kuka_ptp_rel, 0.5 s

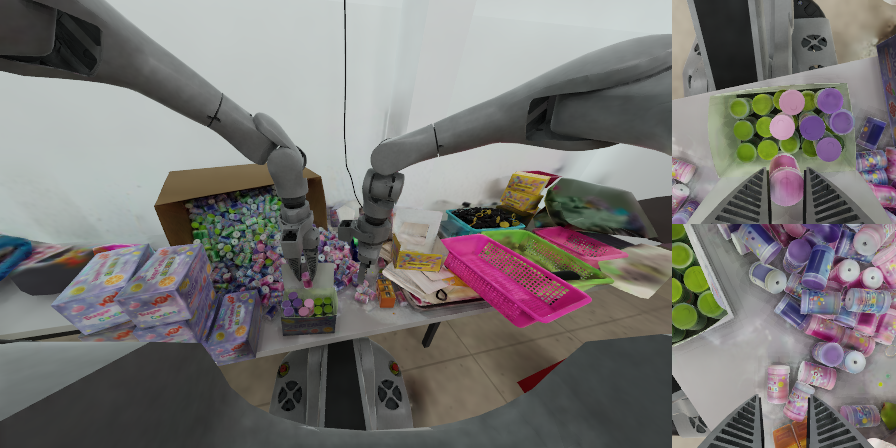R joints 29 -28 -120 -105 107 -63 -7, 219 -74 132, 14 4 -99, 92 -38 11, 37. L joints -49 27 145 -107 -7 -33 -44, 175 108 179, 0 -4 -100, 2 100 -4, 28. Base. Camera -241 24 603, 86 -1 -50, -1 -100 0

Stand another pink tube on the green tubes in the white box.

R: PTP_REL {A1 -5.34, A2 8.46, A3 -4.05, A4 7.98, A5 5.25, A6 1.69, A7 -6.94}
R: GRIP(37.8)
L: PTP_REL {A1 3.20, A2 -1.16, A3 -0.26, A4 -0.06, A5 2.23, A6 2.57, A7 -0.24}
L: GRIP(24.3)
